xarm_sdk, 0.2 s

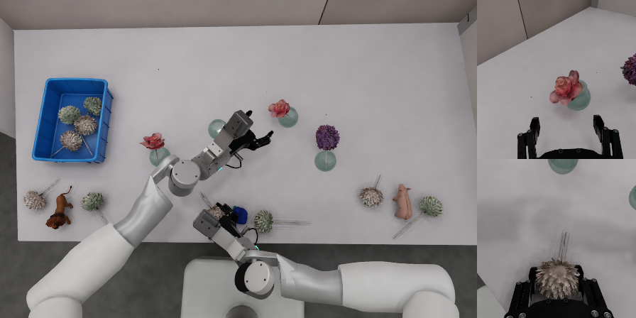R 371 48 29, 59 45 -67, 72 -66 19, 49. L 595 -80 94, 62 -68 -39, -74 -67 0, 72. Camera 295 -15 895, 25 -1 -97, -4 -100 0
right.set_servo_cartesian([370.9, 47.8, 29.0, 164.2, -46.0, 58.9])
right.set_gripper_position(579)
left.set_servo_cartesian([595.4, -80.2, 94.0, 179.8, -67.1, -47.9])
left.set_gripper_position(841)

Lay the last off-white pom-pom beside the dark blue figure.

right.set_servo_cartesian([370.8, 46.7, 29.0, 164.3, -46.0, 58.8])
right.set_gripper_position(772)
left.set_servo_cartesian([595.4, -80.2, 94.0, 180.0, -67.2, -47.9])
left.set_gripper_position(850)
